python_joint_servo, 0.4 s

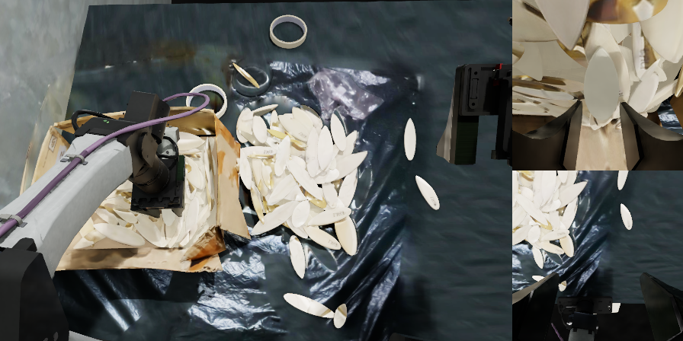R joints -12 85 111 -87 -6 -10, 277 -275 315, 50 0 -87, 0 -100 0, 87. L joints -10 101 66 -53 3 -10, 274 170 43, 3 -5 -100, 0 -100 5, 40. Camera 98 2 699, 36 -1 -93, -2 -100 0
right.servo_j([-0.201, 1.486, 1.944, -1.512, -0.097, -0.174])
right.gripper.move(0.087)
left.servo_j([-0.171, 1.762, 1.154, -0.923, 0.045, -0.170])
left.gripper.move(0.040)

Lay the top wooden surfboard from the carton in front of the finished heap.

left.servo_j([-0.171, 1.759, 1.151, -0.920, 0.045, -0.171])
left.gripper.move(0.035)
